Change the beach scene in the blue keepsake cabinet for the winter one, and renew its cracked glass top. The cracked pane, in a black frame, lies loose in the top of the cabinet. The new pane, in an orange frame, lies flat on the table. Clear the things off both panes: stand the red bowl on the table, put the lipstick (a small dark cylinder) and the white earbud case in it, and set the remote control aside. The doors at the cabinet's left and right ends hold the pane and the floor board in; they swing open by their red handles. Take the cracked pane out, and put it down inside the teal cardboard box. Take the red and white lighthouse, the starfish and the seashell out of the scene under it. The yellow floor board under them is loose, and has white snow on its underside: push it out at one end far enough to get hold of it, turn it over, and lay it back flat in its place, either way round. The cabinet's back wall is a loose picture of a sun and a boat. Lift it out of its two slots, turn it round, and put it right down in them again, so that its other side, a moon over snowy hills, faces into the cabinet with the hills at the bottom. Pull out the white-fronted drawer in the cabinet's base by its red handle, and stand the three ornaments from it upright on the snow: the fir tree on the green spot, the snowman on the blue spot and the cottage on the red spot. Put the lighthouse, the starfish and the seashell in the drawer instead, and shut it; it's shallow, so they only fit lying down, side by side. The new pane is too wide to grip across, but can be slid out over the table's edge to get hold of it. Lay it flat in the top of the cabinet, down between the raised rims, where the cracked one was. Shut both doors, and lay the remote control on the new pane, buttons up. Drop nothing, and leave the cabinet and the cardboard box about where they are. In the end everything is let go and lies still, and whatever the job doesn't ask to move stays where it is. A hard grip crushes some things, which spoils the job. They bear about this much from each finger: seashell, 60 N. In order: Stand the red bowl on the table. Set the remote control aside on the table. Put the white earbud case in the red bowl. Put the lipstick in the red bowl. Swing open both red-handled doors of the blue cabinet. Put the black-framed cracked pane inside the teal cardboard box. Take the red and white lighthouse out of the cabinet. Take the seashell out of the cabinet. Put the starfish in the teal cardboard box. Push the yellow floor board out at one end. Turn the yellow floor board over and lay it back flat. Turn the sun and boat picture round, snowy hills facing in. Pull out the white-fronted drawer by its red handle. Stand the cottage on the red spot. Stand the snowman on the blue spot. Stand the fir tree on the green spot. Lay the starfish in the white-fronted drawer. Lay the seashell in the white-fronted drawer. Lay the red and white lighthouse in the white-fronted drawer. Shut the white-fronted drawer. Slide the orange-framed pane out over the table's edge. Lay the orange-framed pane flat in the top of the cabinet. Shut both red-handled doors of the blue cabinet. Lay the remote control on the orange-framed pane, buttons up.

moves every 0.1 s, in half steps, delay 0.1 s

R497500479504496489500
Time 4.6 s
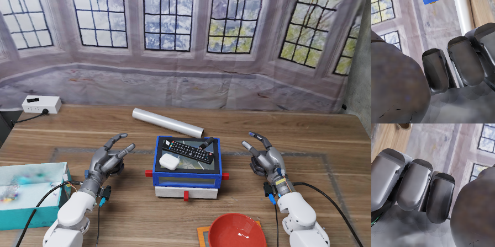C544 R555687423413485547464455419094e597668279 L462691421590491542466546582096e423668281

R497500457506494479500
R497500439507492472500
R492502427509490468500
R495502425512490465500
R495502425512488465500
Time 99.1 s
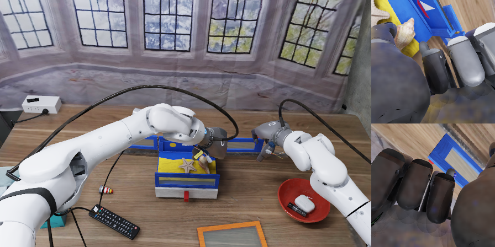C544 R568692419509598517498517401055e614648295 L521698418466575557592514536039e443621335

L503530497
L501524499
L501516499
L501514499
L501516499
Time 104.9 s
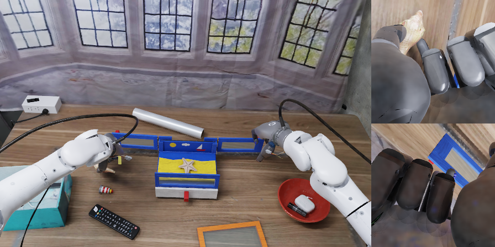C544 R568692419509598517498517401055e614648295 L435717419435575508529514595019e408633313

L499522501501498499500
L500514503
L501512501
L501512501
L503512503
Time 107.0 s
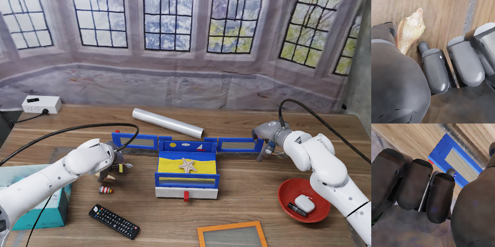C544 R568692419509598517498517401055e614648295 L435723418435576507528515595039e410635313

L536426508500512494500
L556442509499516493500
L565464510498518491500
L569478506496520490500
L571478504496520490511
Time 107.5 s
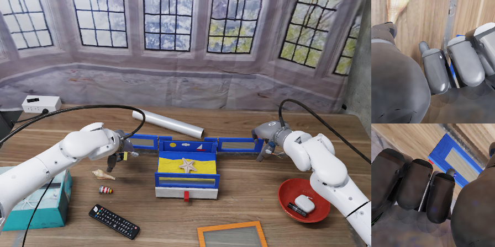C544 R568692419509598517498517401055e614648295 L447711418441580513540515590039e409630315

L568476504498520491511
L569476506498520491505
L569478503498518491509
L569478503499518490508
L569482500499518490500
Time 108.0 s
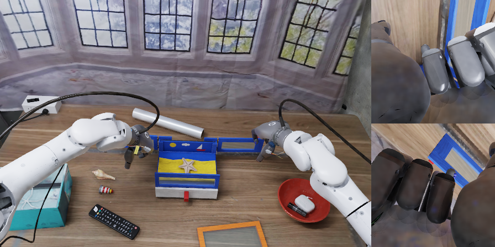C544 R568692419509598517498517401055e614648295 L466705419452585521558513580056e413628320

L568482498498518491509
L571482499498520491508
L569480500499520490500
L568482498499518490505
L570484497498518491505
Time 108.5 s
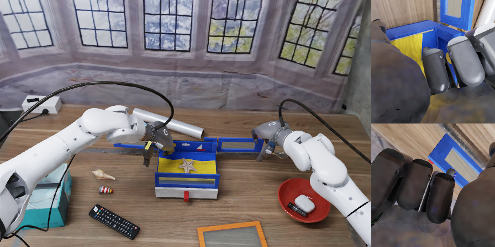C544 R568692419509598517498517401055e614648295 L482701418463589527571509570064e418626324

L571484496496518490500
L567486497498516489500
L554490498498514491500
L543494497498512494500
L534494499499510496500
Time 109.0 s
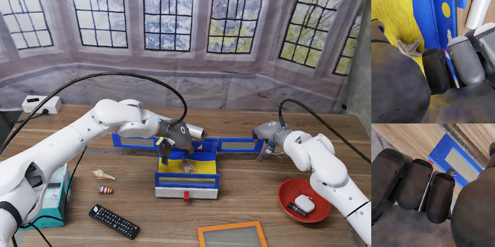C544 R568692419509598517498517401055e614648295 L499697417476592529581503558067e426624329

L528496499499508496500
L514500498
L510500499499502499500
L513500499499502499500
L517500498500504497500
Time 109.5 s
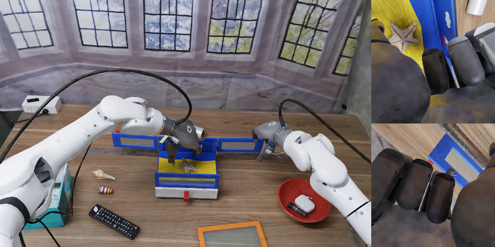C544 R568692419509598517498517401055e614648295 L504697416479593529584502555067e429623331

L516500497500506497500
L513502497499504499500
L513500499497504497500
L511500501
hold
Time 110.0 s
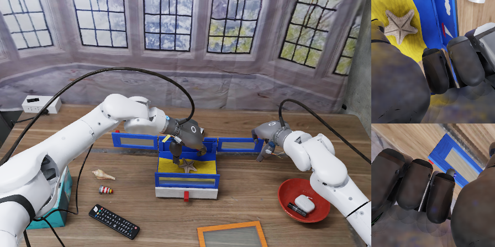C544 R568692419509598517498517401055e614648295 L508696416483594529586500551067e431622332

hold
hold
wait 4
L499514499500502500500
L499528499500506500500
L497536497
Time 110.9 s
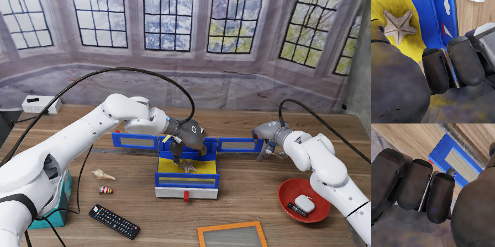C544 R568692419509598517498517401055e614648295 L508698416484594530587499549067e433622332

L499532499
L500526497500502500500
L500522497
L500516497
L500514500
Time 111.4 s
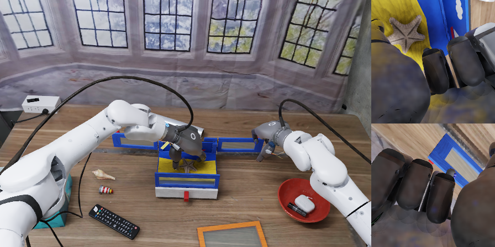C544 R568692419509598517498517401055e614648295 L508704416484594530588500548067e435624332

L500516500
L499518499
L500518497
L501512499
L500506500499500501495
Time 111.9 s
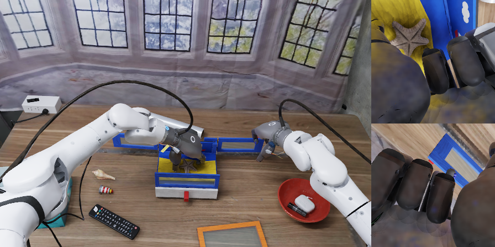C544 R568692419509598517498517401055e614648295 L508707416484594530588500548067e436624332

L500504500500500500495
L500500500500500500493
L500500500500500500493
L497502500500500500493
L497502500500500500493
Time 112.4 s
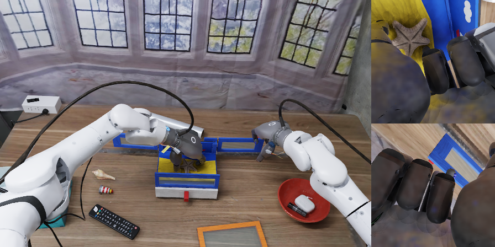C544 R568692419509598517498517401055e614648295 L508707416484594530588500548056e437625332

L500500500500500500493
L499500501500500500493
L497500500500500500493
L499500499500500500495
L500500500500500500495
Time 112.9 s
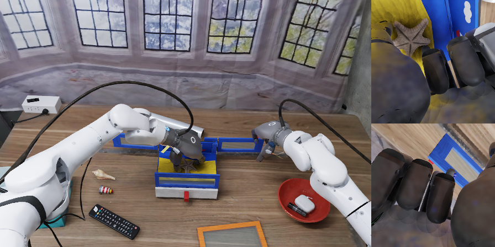C544 R568692419509598517498517401055e614648295 L508707416484594530588500548051e437625332

L500500500500500500507
hold
hold
hold
L503478500
L503454500
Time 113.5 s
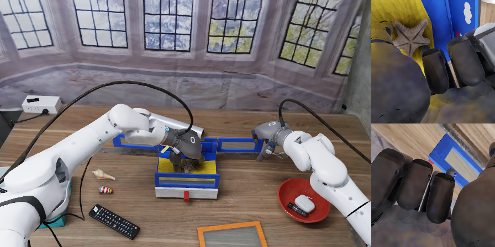C544 R568692419509598517498517401055e614648295 L508707415483594530588500548051e435624332

L489424494499492499500
L475404487499486499500
L457426479500480497500
L448454469500474497500
L451478463497476497500
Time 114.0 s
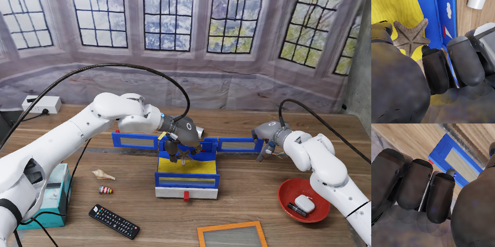C544 R568692419509598517498517401055e614648295 L502691412481595526582501558051e423623328

L450486462499476499500
L443488463500472497500
L450492467500476497500
L445500466501476499500
L441502464501472499500
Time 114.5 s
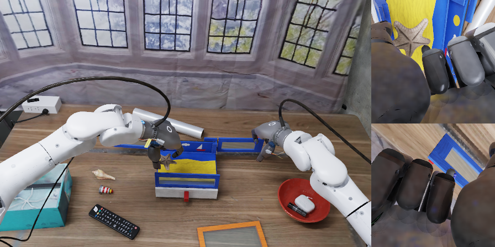C544 R568692419509598517498517401055e614648295 L489687403477595520566500575051e407627315

L447504467500476500500
L448510469500476500500
L441512470503474500500
L444514470503476500500
L445518468501476501500
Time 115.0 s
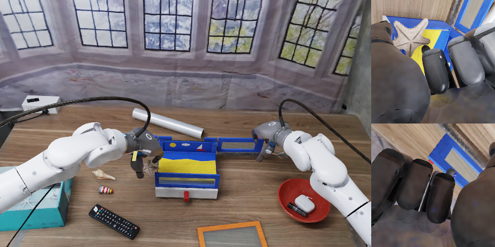C544 R568692419509598517498517401055e614648295 L474689396473595516545498589051e396627302

L441522470501474501500
L445522471501476501500
L447526470503476503500
L442528468503472503500
L450528467501476501500
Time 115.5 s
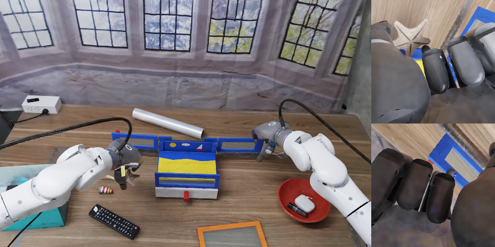C544 R568692419509598517498517401055e614648295 L461694390469594512526496597050e391627292

L451530466500476503500e491512463
L445532466500474503500e494516463
L452532467499476501500
L451534466499474501500
L448532463501472501500
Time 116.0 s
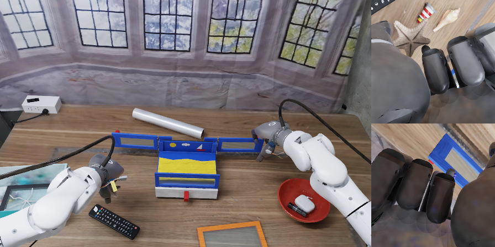C544 R568692419509598517498517401055e614648295 L446701383464593505501495600050e389629284

L454532463499476501500
L457536458496476501500
L453532459499472501500
L463530461499476501500
L465530454496476498500e504522478
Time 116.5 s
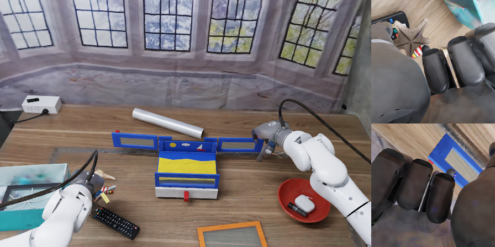C544 R568692419509598517498517401055e614648295 L435707375463593497479495598050e388632280

L463528450496472498500e504524475
L471524459496476498500
L477522453496476496500
L472516447498472494500
L480516451496478493500
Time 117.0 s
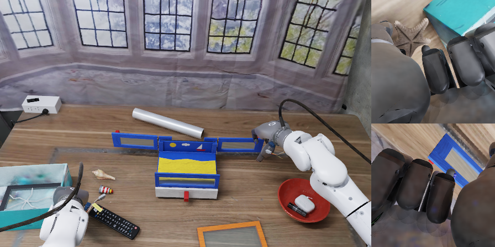C544 R568692419509598517498517401055e614648295 L426712364466593487457497590050e389636276

L492530473497490497500
L495536491e513534478
L499538493e516538475
L498534491499496499500
L498528494
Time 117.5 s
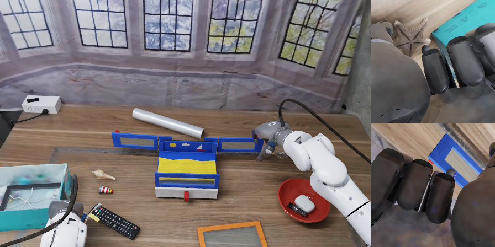C544 R568692419509598517498517401055e614648295 L424719359469594483451500587050e391641272

L499518499
L500514500
L500514500e511520485
L501516499e511522482
L499518496
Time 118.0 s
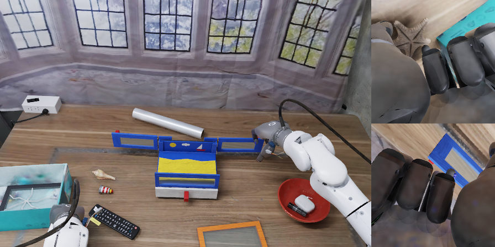C544 R568692419509598517498517401055e614648295 L424723359469594483450499587050e392644270

L499516499
L499508501500500500519
L500502503500500500519
L501500501500500500508
hold
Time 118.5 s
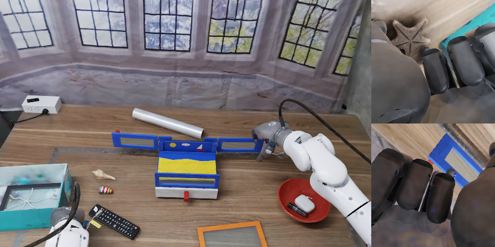C544 R568692419509598517498517401055e614649295 L424726358470594482450500587062e393646268

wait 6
R485514495499496508500 L500476500
R471530488500492518500 L500452500
R463546482498490528512 L499434511498496491500
R460552479497488532512 L500428516494494484500
R464552478498488534519 L500438527493490477500
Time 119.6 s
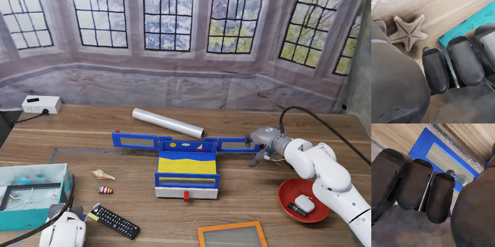C544 R561697417493598517502517402062e614651292 L425718357475594478448506585063e391642270

R467550478499488535514 L502454533490488471500e494486505
R467550475498490537517 L502460536488486471500e501500507
R468550473498490537512 L502464533486486469500
R466548468499490535508 L505466536486486469500
R464550462499492535500 L503464540488484471500
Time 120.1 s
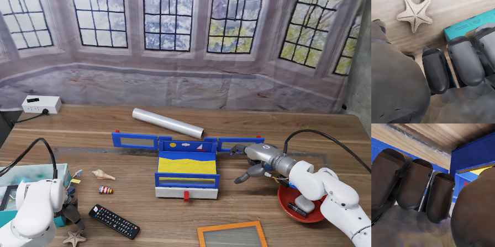C544 R549708410456589515508520402090e611655288 L428709363506592462445535576063e390638274

R465548461498492531500 L507464542486482469495
R468544461498492525500 L509464543486484469495e504488544
R484526479498498513500 L511464546486484469494e503480551
R496510496 L507466550486482472500
L513468550485482471494
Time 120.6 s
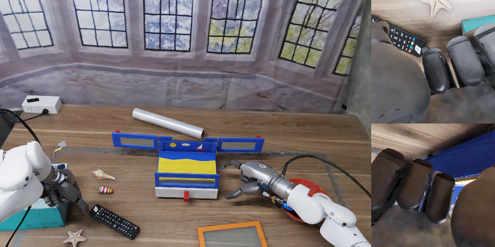C544 R543716403441580512508521403091e607659288 L431702371534581452448558562057e392638283

L523470550483482469500e516486560
L528474553485482471494e518480562
L522474558486480472500
L529478557486480472494
L536484556486478472495
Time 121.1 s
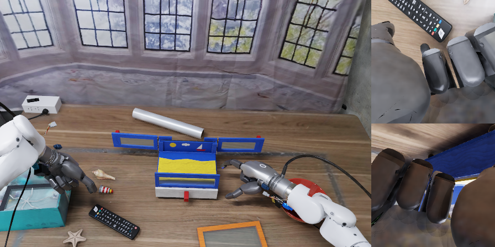C544 R544716404441580512508521403091e607659288 L438696382561561449458579544044e398636297

L543490555488476471493e528486553
L545494557488474471495e527484548
L535504555489472478495
L544506552490472477500
L550512547492470475500
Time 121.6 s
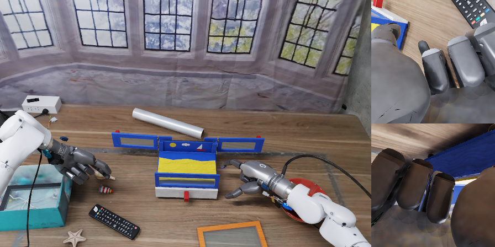C544 R543716404441580512508521403091e607659288 L449695395584538460471592527031e406636308

L548514548493468477500
L550520541491468478500e533526511
L550526536491466478500e535530504
L543530534491466481500
L546530531491466481500
